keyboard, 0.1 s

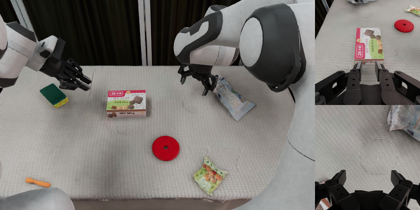R 136 750 698, -15 99 -2, 83 11 -54, 85. L -257 695 668, 72 70 0, 1 0 -100, 25. Camera 837, 0 77 63, 100 0 0

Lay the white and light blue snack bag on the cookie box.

R> d9 w3 q4 L> x1
